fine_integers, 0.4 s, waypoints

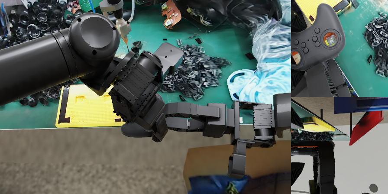R 449 -11 64, 9 100 0, 0 0 100, 64. L 422 37 58, 0 0 -100, -55 -83 0, 66. Camera 180 1 710, 44 5 -90, 2 -100 -4
44934,-1104,6408,1034,21783,21695,6350,42154,3691,5799,30059,-9048,-44,6591

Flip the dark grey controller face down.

44988,-395,6530,1056,21779,21793,2222,42173,3720,5844,30061,-9035,-20,5514
